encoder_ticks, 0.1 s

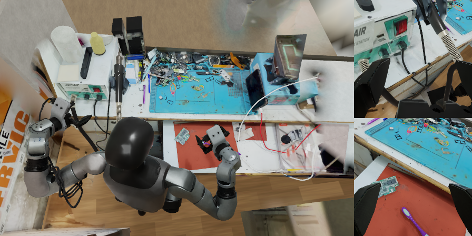R joints 7 -52 -52 -48 45 62 57, 216 -194 145, 62 57 -54, 70 -72 4, 82. L joints 60 58 108 -32 -83 63 -46, 156 287 206, 76 -28 -59, -33 -94 1, 82. Camera -58 -142 1021, 32 8 -94, 26 -97 0
2126,1456,1460,1506,2561,2748,2695,82,2729,2705,3282,1684,1108,2764,1527,82

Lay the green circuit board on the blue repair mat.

2075,1404,1608,1496,2540,2750,2642,82,2729,2705,3282,1684,1108,2764,1527,82
